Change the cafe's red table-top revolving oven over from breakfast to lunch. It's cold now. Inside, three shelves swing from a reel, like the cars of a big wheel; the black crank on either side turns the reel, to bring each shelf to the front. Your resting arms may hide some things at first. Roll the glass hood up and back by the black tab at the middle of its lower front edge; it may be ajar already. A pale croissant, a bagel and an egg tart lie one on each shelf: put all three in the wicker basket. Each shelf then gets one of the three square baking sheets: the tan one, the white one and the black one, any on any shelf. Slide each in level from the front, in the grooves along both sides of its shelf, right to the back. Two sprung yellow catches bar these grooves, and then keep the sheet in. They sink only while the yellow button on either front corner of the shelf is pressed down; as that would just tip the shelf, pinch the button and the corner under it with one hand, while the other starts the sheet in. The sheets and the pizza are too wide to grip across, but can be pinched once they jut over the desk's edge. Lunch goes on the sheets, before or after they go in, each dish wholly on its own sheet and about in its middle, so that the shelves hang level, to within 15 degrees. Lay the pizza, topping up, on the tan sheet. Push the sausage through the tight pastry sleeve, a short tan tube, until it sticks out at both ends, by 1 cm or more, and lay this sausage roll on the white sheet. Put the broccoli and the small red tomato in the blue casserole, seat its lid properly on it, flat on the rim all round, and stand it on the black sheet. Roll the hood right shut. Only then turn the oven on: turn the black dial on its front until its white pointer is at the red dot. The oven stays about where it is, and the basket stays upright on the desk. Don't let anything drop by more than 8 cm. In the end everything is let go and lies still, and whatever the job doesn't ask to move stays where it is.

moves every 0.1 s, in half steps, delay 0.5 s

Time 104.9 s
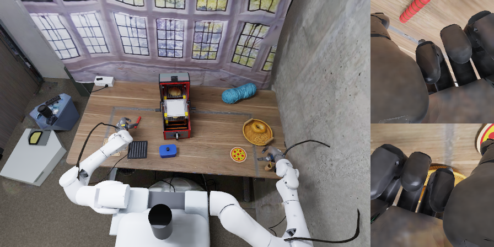C559 R634808379474596504436486425049e618731256 L425816440541581542415518549049e387752321

R533514480498500487506 L488508505497498510500
R531516479497500489500 L492508502497498510500
R524516482498500492500 L492504502498498508500
R520514486497500494500 L495504501499498506500
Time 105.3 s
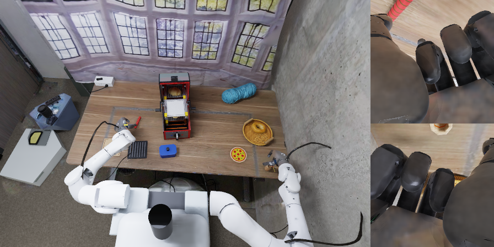C559 R643811374486599502436493423054e617730254 L422818440531586542412509546043e390755323

R514510487 L492502502499498506500
R515508490499500495500e496508495 L495504501
R515508490499500495500 L494502503498498503500
R512508491499500497500 L494502503499498506500e512512503
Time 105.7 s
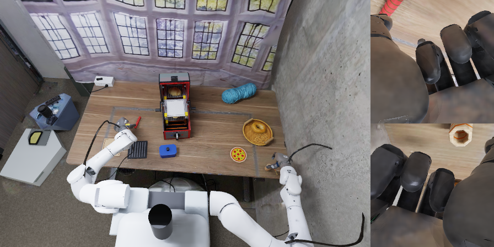C559 R649813371495600502436498423059e617729253 L420819441525588540411505545043e392756325

R511506493498500496500 L495502501e512512500
R510506494 L499506497
R505504496 L495504497
R502504497 L496500500
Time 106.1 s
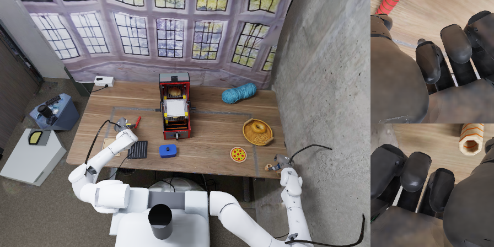C559 R652815369498600500437499423059e617729253 L419820441522589540410502544043e393757326

hold
hold
hold
hold
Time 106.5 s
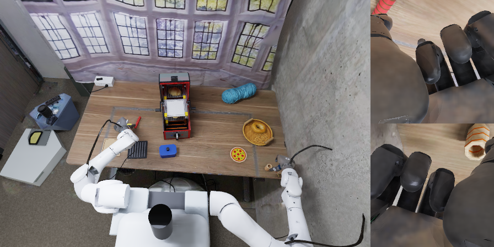C559 R653815368500600500437500423059e617729253 L419820441520590540410500544043e394758326

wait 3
R492516507502496501500 L521518512
R484528512503494499500 L539530525499500502500
R484528512 L549532524
R487524511500498500500 L526530515
R492522509 L508530507
R496520507500498500500 L503532499
R497516505 L507526500
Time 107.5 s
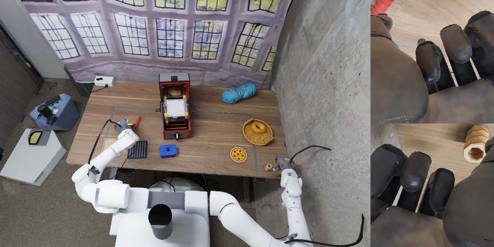C559 R652819369500600500438500421059e617730254 L422823443519590539410500543043e396760328

R497508505 L505518499
R497508505 L504514500e513514494
R501510505 L504514500e513514494
R502512504 L506518494
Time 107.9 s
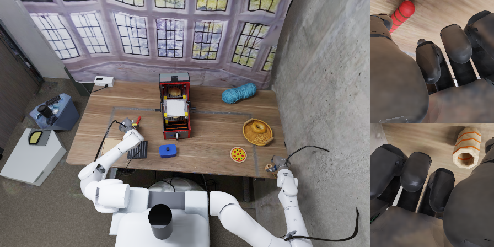C559 R650823370500600500439500420059e617731256 L424829445518590540410499543043e401762330

R502514501 L502516497
R501514503 L504514500
R501508503 L504510500
R500502504502500501460 L504506500500500500460
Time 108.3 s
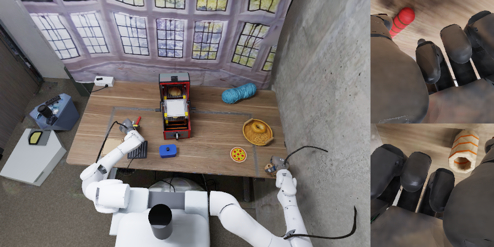C559 R649826371500600500440500420059e618732257 L425832445518590540410499543043e402764330

R500498504502500501460 L504502500500500500460
R501498503500500500467 L506500501500500500490
R501498503500500500475 L504500500500502500491
R501498503500500500475 L504500500500502500491
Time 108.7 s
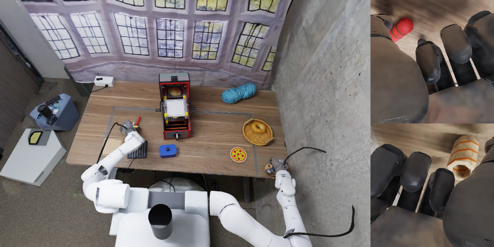C559 R650829370500600499440500420059e618733258 L424834445518590539410500543043e403765329

R501498503500500500475
hold
hold
hold
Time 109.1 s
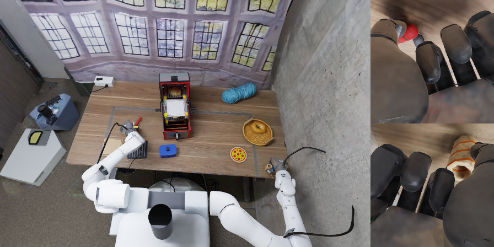C559 R650829371500600500440500420028e618733258 L424834445518590539410499543013e403765329

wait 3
R500452500 L500464500
R500402500 L500430500
R473388510509500505490 L503410499504504500491
R446402513515500511490 L507412492506510501491
R430444510515498513490 L510438483506514501491
R429474512514498515490 L510458478503514502491
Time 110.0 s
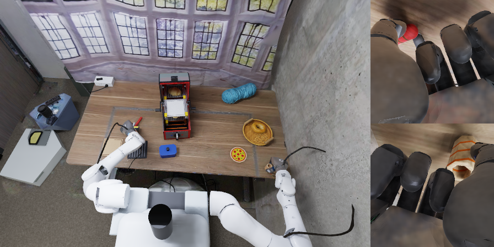C559 R649826370500600498440498420028e617732256 L425833444519591538410500544013e402764329

R425492510513500517490 L512470475503514502491
R448496507509500512490 L507478483503508502491
R447496508509498512490 L507488481503510502491
R437494512512498516490 L512490475503514502491
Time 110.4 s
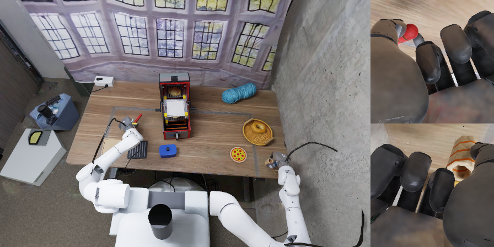C559 R641807373494600507440502420028e615730250 L427817443521590540413498549013e397760328

R420494514512496519490 L514490469503518502491
R444496509509498512490 L511496476502512501491
R446494510508498514490e484522491 L509498477503512502491
R436492511511498518490 L515496474505516503491
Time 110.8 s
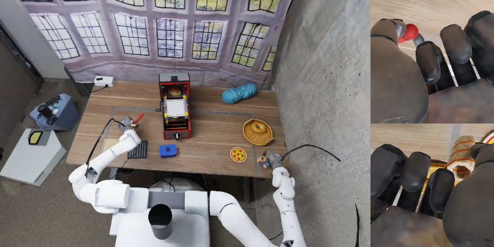C559 R630806375484598514440502420028e612732246 L430813439523589540417497556013e391756324

R423492513511496520490 L515498467503518502491
R444494509508496514490 L511500476502512501491
R446494510505496515490 L509498477503512502491
R435492513508496518490 L515496474503514502491
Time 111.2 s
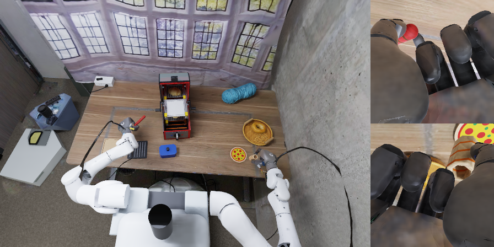C559 R618805377474594520441501419028e609735244 L432811434526588540423494564013e386751320

R422492515510496522490 L515498467503516502491
R447496508507496516490 L511500476502512501491
R447494508505496515490 L509500477502512501491
R437492512507496520490 L512494475504516500491
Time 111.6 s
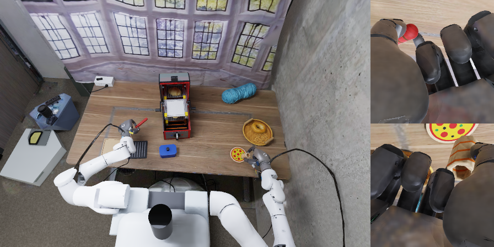C559 R606803379463590525443499418028e607739243 L435809430529587540430491571013e381746316

R423492513508494523490 L514494469505518503491
R446494510507496516490 L510500475502512504491e491488479
R446494510504496516490 L511500476502510501491e494490478
R435492513506494522490 L512494475504514500491
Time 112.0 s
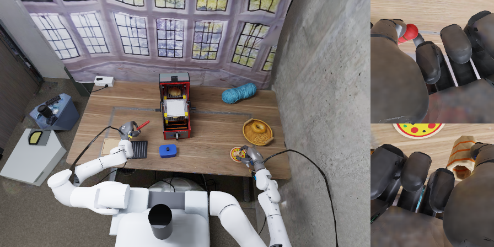C559 R595802382452583528445497417028e605742244 L438808425533586539437489577013e378740313

R423490513507492525490 L513490473505516503491
R448494509504496516490 L507494481503510502491
R450496510503496515490 L508492482503512502491
R437492512504494521490 L510490478507516504491e493474484
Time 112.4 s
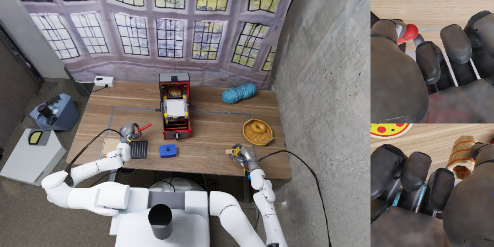C559 R583801384441575530448493415028e604746245 L441807421535586538446486583013e375735310

R425492514504490525490 L512488475507516504491e495484472
R448496509502494517490 L508498479502510501491
R448496509502494517490 L504498481503510502491
R436492511501492522490 L508490479507514504491
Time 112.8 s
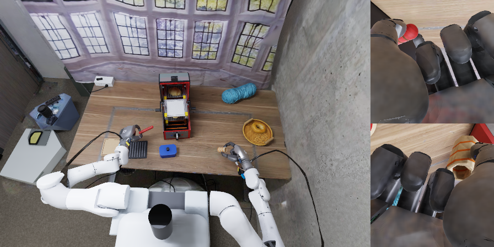C559 R571799386430565530453489413028e603750248 L443805416538585537454483587013e374730307

R425490514502490524490 L508490474507516504491
R451494509502494517490 L502498480502508504491
R451494509500494516490 L501498482502508504491e499500474
R437494512499492522490 L509488480507514504491e500500468
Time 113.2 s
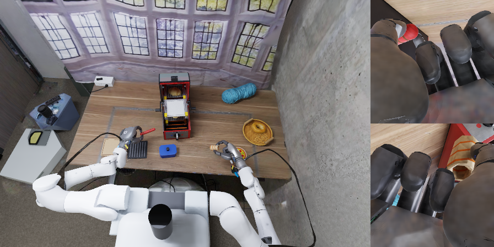C559 R559798389421554527459485410028e602755252 L446802413540584537463478590013e373727303

R425492514499488525490 L509486477507514504491
R453496510500494516490 L500496484502508504491
R453494510500494516490 L501494487505508503491e502520460
R438492511499490522490 L506486485509514505491e504528449
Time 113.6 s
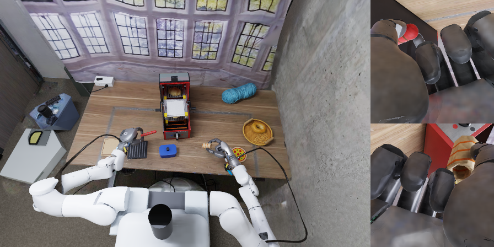C559 R548797391413543523466480408028e600760256 L448800409541583537473473592013e373725299

R426490513498488524490 L507482481507514504491
R427490515498488524490 L509480484507512504491
R424488516497488526490 L514484483507512504491e506518466
R427490515495488525490 L517486482509514505491e508528463
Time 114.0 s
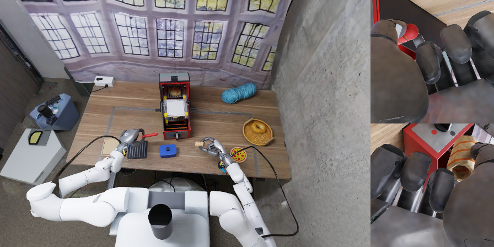C559 R537796393407531518474475407028e597765262 L450797405542583537483468593013e373726293

R429490512497488521490 L521482487508510502491
R434492510497490517490 L523484492506508501491
R442494508497492512490 L522488494503508502491
R458494506498496511490 L517492494503506502491e508528482
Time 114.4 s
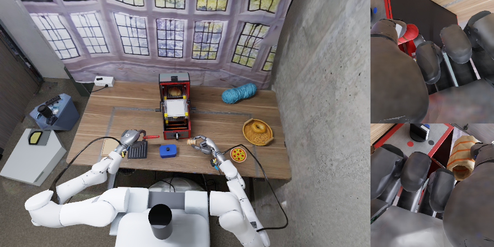C559 R523794396402515509487470406028e593771268 L453794401543583537494462592013e373729286

R466496503499498506490 L518494497e513538477
R470498499 L518494501
R475498499 L517492503
R478496499 L513496501
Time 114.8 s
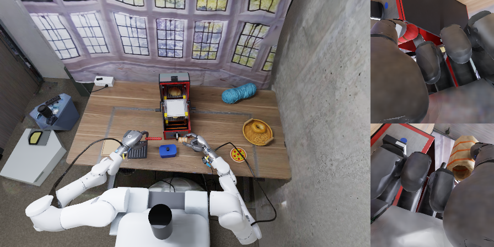C559 R510793398400503502497466406028e588777275 L457792399544582537500459591013e374732283

R479496500 L513498501e508522493
R481496501 L512500500e510524490
R481496501 L512496500
R481496501 L513496501
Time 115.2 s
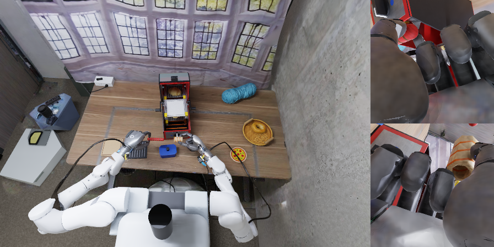C559 R505793398400501501499465406028e585778277 L460791399544582537501458591013e376736281

R487496499 L506498501
R492496498
R496496500 Le503508495
R497498498 Le503508495
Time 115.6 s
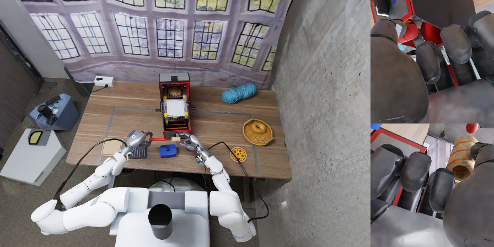C559 R502793398400501501499465406028e583779277 L463791398544582537502458591013e377739280

R498498499
R498498499
R498498499
hold
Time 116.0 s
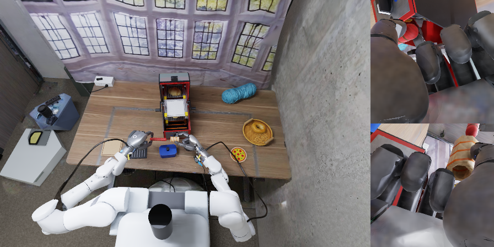C559 R501793398400500501499466406028e583779277 L464791398544582537502458591013e377740280

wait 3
R498500499501504498490 L506500501
R496498500499508497490 L512500503502502501491
R495500497498506499490 L513500501
R497500498 L514500499
L516500500
L514500499
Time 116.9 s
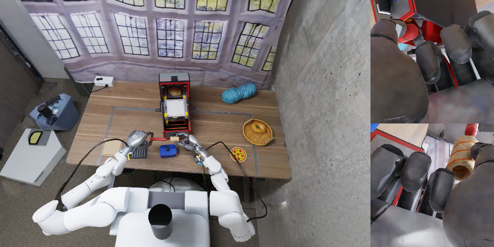C559 R501792398400501502498466406028e582779277 L464791399544582537502458591013e377741280

L508500498e506512497
L504500498e506510494
L504500498
hold
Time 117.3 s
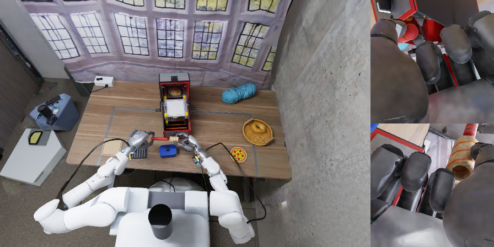C559 R500792398400501504495466406028e582779275 L466791399544582538502457590013e378742281

hold
hold
hold
hold
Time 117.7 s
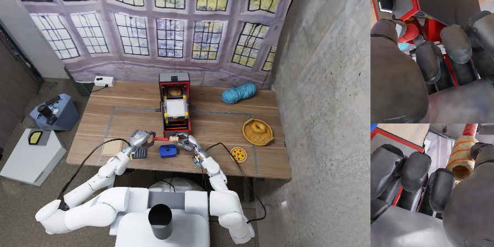C559 R500792398400501505495466406028e582779275 L467791399544582538503457590013e378743281

L506500501
L512500500
L514500499
L514500499
L515500502
L513500501
L515498497
L517500498
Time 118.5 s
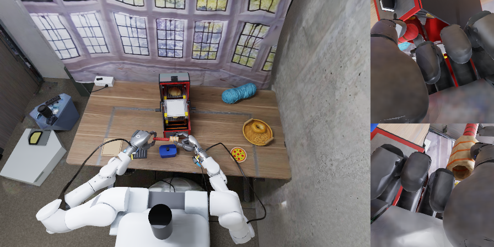C559 R500792398400501505495466406028e582779275 L469791399544582538503457590013e378744282

L517500498
L517500498
L517500498
L515500497
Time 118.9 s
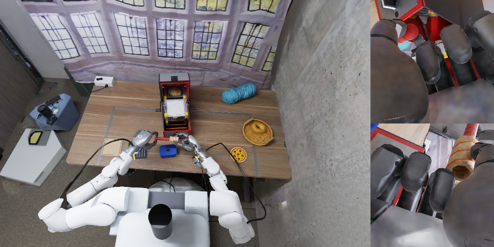C559 R500792398400501505495466406028e582779275 L471791399544582538502457590013e379746283

L515500497
L517500498
L517502498
L517500498
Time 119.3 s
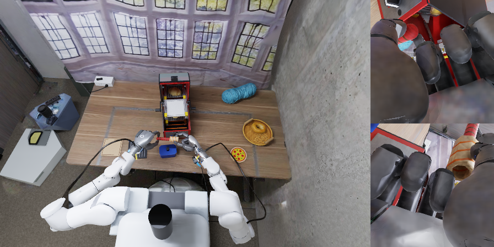C559 R500792398400501505495466406028e582779275 L474791399544582538503457590013e380748284

L517500498
L515500497
L515500497
L518502497
